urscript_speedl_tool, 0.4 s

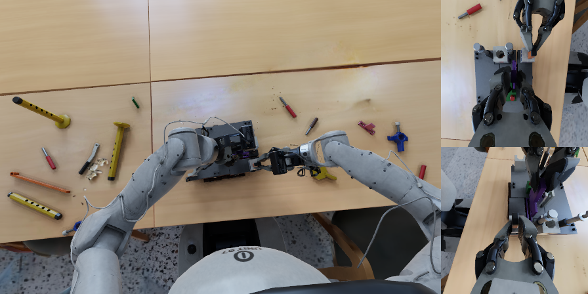R 137 794 106, -86 49 -12, -16 -4 99, 13. L 62 761 140, 64 76 11, 17 0 -98, 10. Camera 909, 0 98 21, 100 0 0

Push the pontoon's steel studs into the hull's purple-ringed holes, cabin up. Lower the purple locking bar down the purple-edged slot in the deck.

speedl(in_tool([0.000, 0.012, 0.001, 0.00, 0.00, 0.00]), a=5) # right
rq_move(255) # right
speedl(in_tool([0.000, 0.000, 0.000, 0.00, 0.00, 0.00]), a=5) # left
rq_move(255) # left
